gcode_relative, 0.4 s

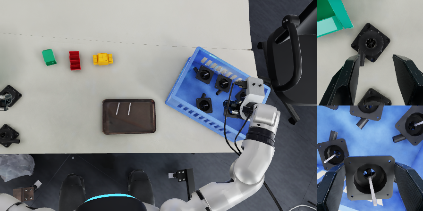R 289 -388 115, 34 2 -94, -17 -98 -8, 53. L 338 299 71, 41 -5 -91, -7 -100 3, 39. Camera 141 3 860, 20 -19 -96, -6 -98 18

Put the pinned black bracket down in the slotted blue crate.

T1 G91 G1 X-12.6 Y-1.4 Z-38.5 A-1.6 B1.7 C-2.4 S11.6
T2 G91 G1 X-0.2 Y-0.6 Z0.7 A0.0 B-0.2 C-0.3 S40.2
